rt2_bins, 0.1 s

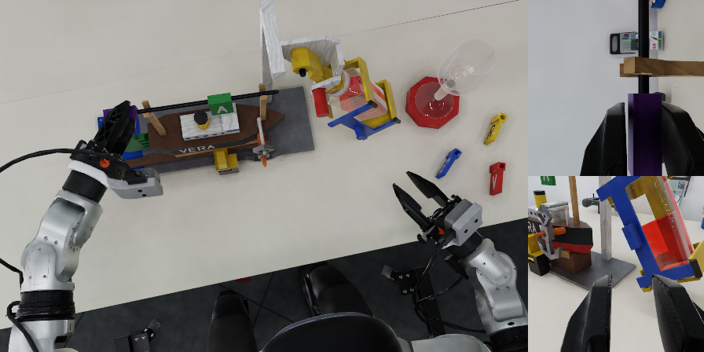R 228 -194 129, 85 52 1, 52 -85 1, 22. L 388 181 208, 82 -55 -13, -16 -1 -99, 17. Camera 142 39 844, 19 -4 -98, -19 -98 0

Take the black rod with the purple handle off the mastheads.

0 128 128 128 128 128 128 183 128 128 129 128 128 128 255
